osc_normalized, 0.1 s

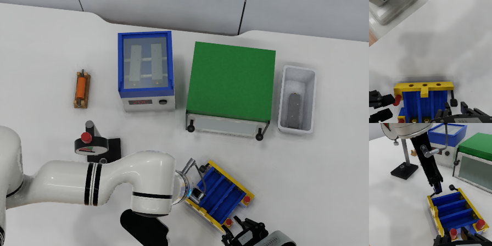R 222 -83 72, 53 48 -70, 67 -74 0, 23. L 295 16 73, 22 -14 -97, 54 84 0, 23. Camera 115 3 1025, 31 4 -95, 12 -99 0

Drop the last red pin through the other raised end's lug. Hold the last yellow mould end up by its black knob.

[-0.009, -0.024, 0.024, -0.004, 0.004, 0.000, -0.08, -0.008, 0.027, 0.040, -0.004, 0.009, 0.000, -0.12]
